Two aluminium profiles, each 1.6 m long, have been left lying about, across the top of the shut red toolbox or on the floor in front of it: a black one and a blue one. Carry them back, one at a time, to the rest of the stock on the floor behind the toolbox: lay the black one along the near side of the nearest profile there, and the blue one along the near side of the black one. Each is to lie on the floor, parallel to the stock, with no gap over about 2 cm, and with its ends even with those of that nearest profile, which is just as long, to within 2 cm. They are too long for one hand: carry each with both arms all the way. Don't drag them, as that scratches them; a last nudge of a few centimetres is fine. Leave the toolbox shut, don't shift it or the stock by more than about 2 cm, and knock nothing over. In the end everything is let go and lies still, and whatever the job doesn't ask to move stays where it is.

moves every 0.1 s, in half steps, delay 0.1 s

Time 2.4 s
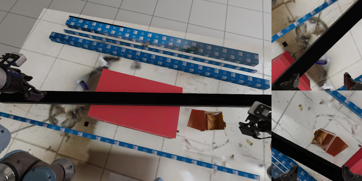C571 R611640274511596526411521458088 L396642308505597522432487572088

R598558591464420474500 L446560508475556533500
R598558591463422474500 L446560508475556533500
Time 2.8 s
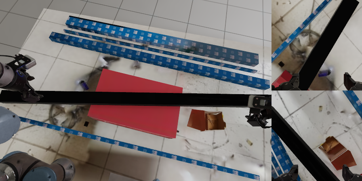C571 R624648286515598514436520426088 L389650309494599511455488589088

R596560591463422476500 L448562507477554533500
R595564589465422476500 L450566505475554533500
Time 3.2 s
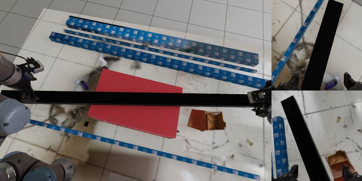C571 R634654295521598506461514409088 L383656310484599505475491596088

R565562562473440482500 L470554504482542525500
R554560550477448483500 L476548502485536522500
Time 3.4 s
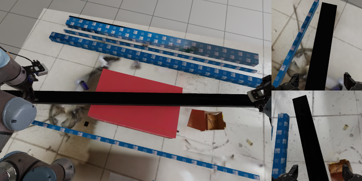C571 R639658299524597503475509403088 L381660310478598503486494599088

R538550536482460488500 L484538502488528518500
R525542525487470489500 L490530501491522513500
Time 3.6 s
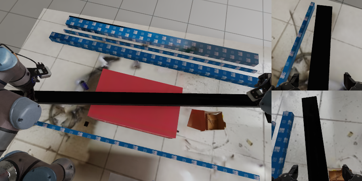C571 R642662302527596501487505401088 L379663310474596501494497600088

R514530515490480494500 L494520501494514510500
R508518508495488495500 L496512501497510505500
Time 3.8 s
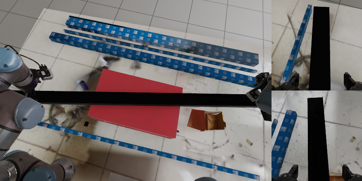C571 R644664304530596500494502400088 L379665310471596501499499600088

R503512503496494499500 L498508500499506502500
R500508502 L500504500
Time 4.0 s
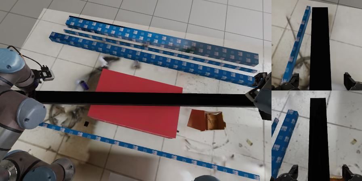C571 R645665305531595500497501400088 L378666310470595501501500600088

R500506502
hold
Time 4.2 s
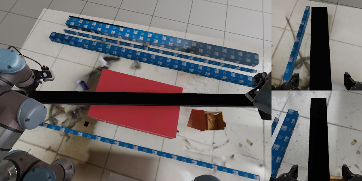C571 R645666305531595499498500400088 L378666310469595501502500600088

hold
hold
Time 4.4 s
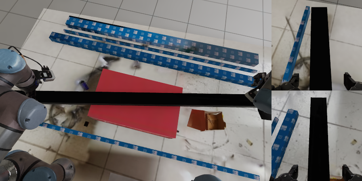C571 R645666305530595499498500400088 L378666310469595501502500600088

hold
R500510500 L500510500
R500520500 L499520502
R500548500 L499548502
R500574500 L499572504
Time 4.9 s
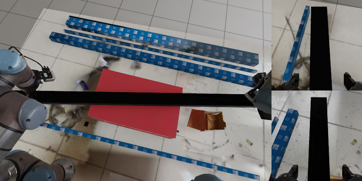C571 R645668305530595499498500400088 L378667310469595501503500600088

R500598502 L499596504
R499616502 L499612504
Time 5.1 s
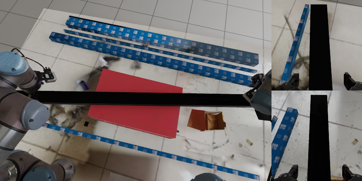C571 R645671305530595499498500400088 L378671311469595501503500600088

R498616500 L499614502
R498614500 L499612502
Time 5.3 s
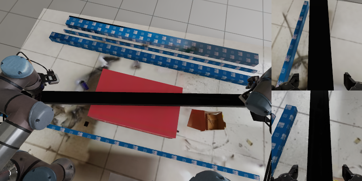C571 R645679305530595499498500400088 L379679311469595501503500600088

R500598500 L498598500
R500586498 L498584500
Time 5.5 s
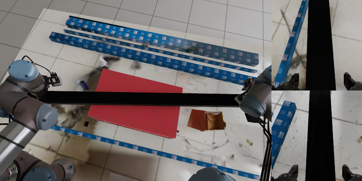C571 R645684305530595499498500400088 L379684311469595501503500600088

R500566498 L498566499
R500550498 L498550499
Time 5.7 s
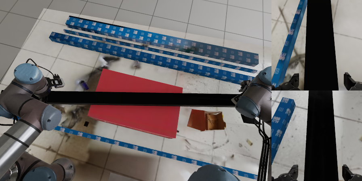C571 R645690305530595499498500400088 L379689311469595501503500600088

R500532498 L498532499
R500520500 L498520499
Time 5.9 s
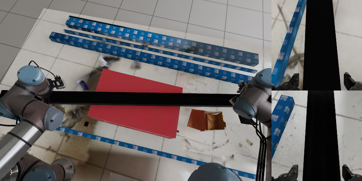C571 R645693305530595499498500400088 L378693311469595501503500600088

R500510500 L498512500
R500506500 L498506500
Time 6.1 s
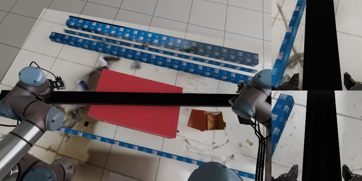C571 R645694305530595499498500400088 L378693311469595501503500600088

hold
hold
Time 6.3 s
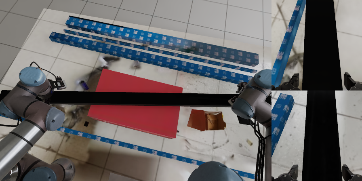C571 R645694305530595499498500400088 L378694311469595501503500600088

hold
R500502498500500500460 L500502500498498500460
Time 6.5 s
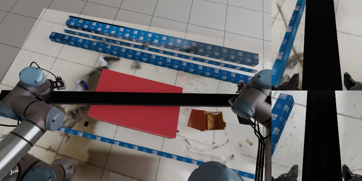C571 R645695305530595499498500400088 L378694311469595501503500600088

R500500498500500500460 L500502500498498500460
R500500500500500500460 L500500500500498500460
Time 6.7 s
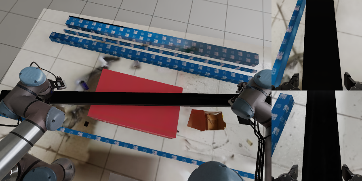C571 R645695305530595499498500400088 L378694311469595501503500600088

hold
R500498500500500500460 L500498500500500500460
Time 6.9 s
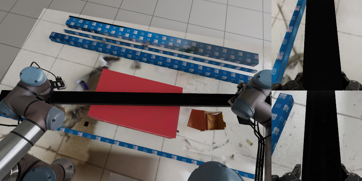C571 R645695305530595499498500400073 L378694311469595501502500600072

R500498500500500500460 L500498500500500500460
R500498500500500500460 L500498500500500500460
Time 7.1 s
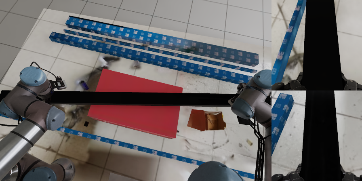C571 R645695305530595499498500400068 L378694311469595501502500600069

R500498500500500500460 L500498500500500500460
hold
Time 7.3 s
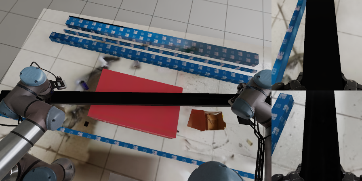C571 R645695305530595499498499400068 L378694311469595500502500600069

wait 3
R500492500 L500492502
R500486502 L500486502
R502472508 L502472508
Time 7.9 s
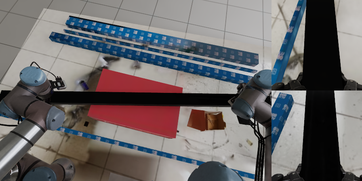C571 R645695305530595499498499400068 L378694311469595500502500600069

R503458512 L503460514
R505446521 L506450533
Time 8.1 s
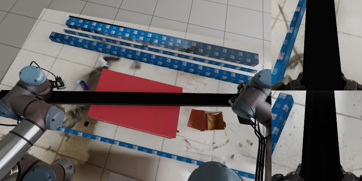C571 R645694305530595498498499400068 L378693311469595500502501600069

R508440531 L509444551502502500490
R512444538501504498490 L512448579502504500490
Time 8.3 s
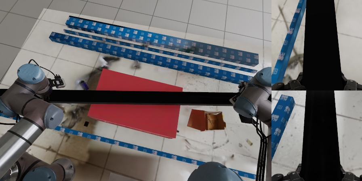C571 R645691306530595499498499400068 L378690312469595500502500600069

R514450546501506498490 L516454601500506500490
R514462548500508500490 L519462629500510500490
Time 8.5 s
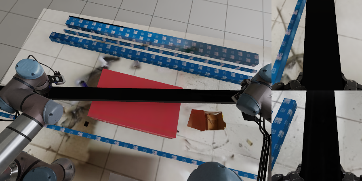C571 R646686309531595499497500400068 L379686318469595501503500600069

R516470547500510500490 L522470649500512500490
R515478544500514500490 L525480671500514500490
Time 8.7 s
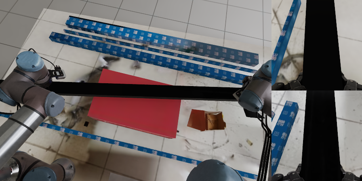C571 R647685311531595498496500400068 L380684323469595501504500600069

R515486542500516500490 L529486687500516500490
R514492538500518500490 L532494696500518500490
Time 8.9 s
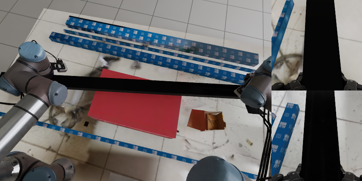C571 R648683314530595497493499400068 L381682333469595502507500600069

R513496536500518500490 L534498704500518500490
R511498534502518500490 L536500705500518500490
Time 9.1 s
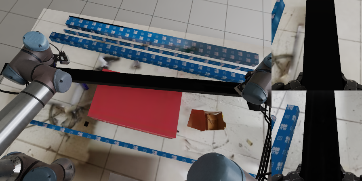C571 R649683316530595496488499401068 L384681348469595503512500599069

R509500535502518500490 L537502707500518500490
R508502539502518500490 L538506707500518500490
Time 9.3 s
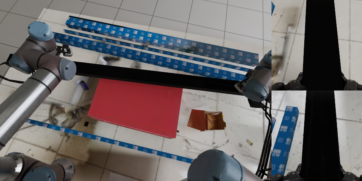C571 R649682318530595495485499401068 L385681357469595504514500599069

R508506546500518500490 L540510706500518500490
R509520560500516500490 L542524704500516500490
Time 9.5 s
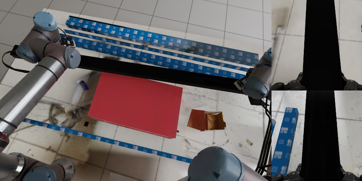C571 R650682320530595494482500402068 L388681369469595505518500598069

R510532572500514500490 L541536702500514500490
R514568587500510500490 L538572682500512500490
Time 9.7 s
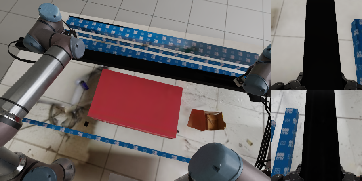C571 R650684324530595493477500403068 L391682385470595507522500597069

R515600597500508500490 L533604663500508500490
R514628585 L525632622
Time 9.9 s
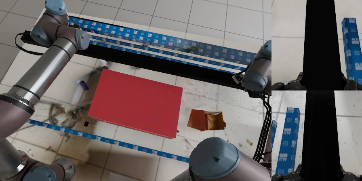C571 R651686328530595492476500403068 L392685393470595507524500597069

R512644569 L518648588
R508640546 L512642555
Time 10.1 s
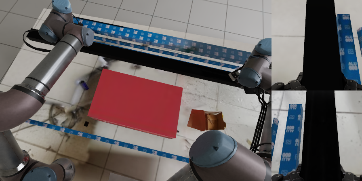C571 R652696334529595492474499403068 L394695403470595507525501597069

R505630528 L508632533
R502604516 L504606517
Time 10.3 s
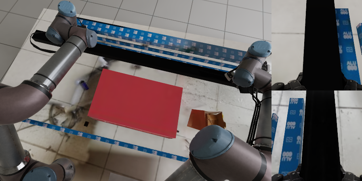C571 R653702337529595492474500403068 L395701405470595508526500597069

R500584508 L502586508
R499556504 L500558502
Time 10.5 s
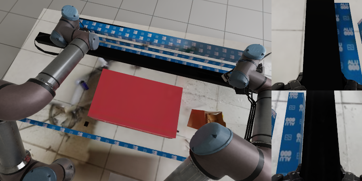C571 R653709338529595492474500403068 L395708406470595508526500597069

R499534502 L500536502
R498520500 L500522500
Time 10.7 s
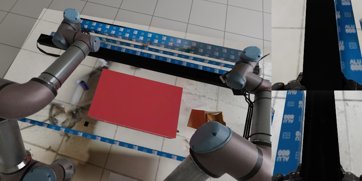C571 R653713338529595492474500403068 L395712407470595508526500597069

R500510500 L500512500
R500506500 L502508500
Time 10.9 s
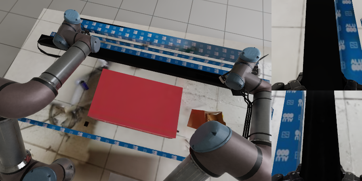C571 R653714338529595492474500403068 L395713407470595508526500597069

L502506500
L502506500
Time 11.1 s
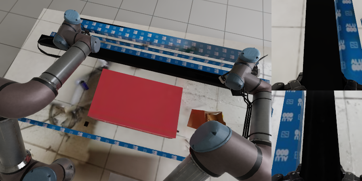C571 R653714338529595492474500403068 L395713407470595508526500597069

L502506500
L502504500
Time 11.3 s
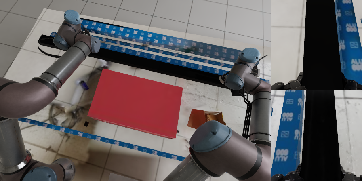C571 R653714338529595492474500403068 L395713407470595508526500597069

hold
hold
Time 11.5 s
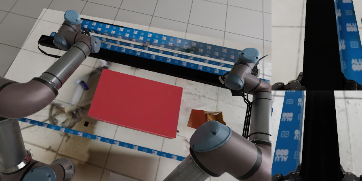C571 R653714338530595492474500403068 L395713407470595508526500597069

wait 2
R500510500 L500512500
R500522500 L500524500
R500546500 L500548500
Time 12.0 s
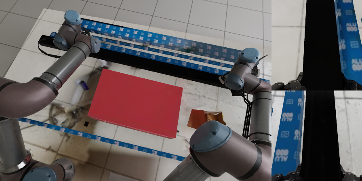C571 R653714338530595492474500403068 L395714407470595508526500597069

R498566499 L500568498
R498576499 L500576498
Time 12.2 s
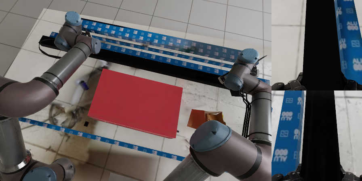C571 R653717338530595492474500403068 L395717407470595508526500597069

R498580499 L500578498
R498572499 L500570500
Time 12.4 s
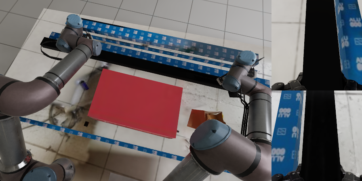C571 R653722338530595492474500403068 L395722407470595508526500597069

R500564500 L500562500
R500552500 L500550500
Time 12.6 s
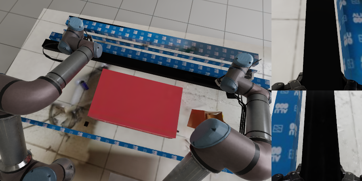C571 R653725338530595492474500403068 L395725407470595508526500597069

R500540500 L500538500
R500526500 L500524500
